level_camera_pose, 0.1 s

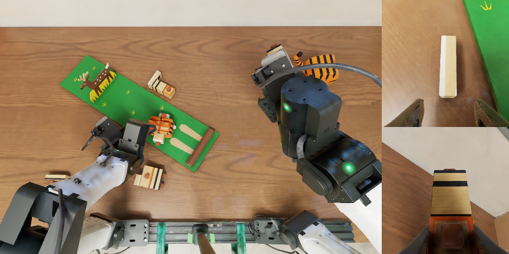R 196 431 264, 12 39 91, 77 -62 16, 31. L -243 739 214, -51 70 50, 69 -1 72, 44. Camera 784, 0 95 33, 100 0 0
R549608316512539591577438516031 L439685303449570550569499572044

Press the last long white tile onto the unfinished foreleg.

R549608316512539591577438516000 L437689305450571549570500571044
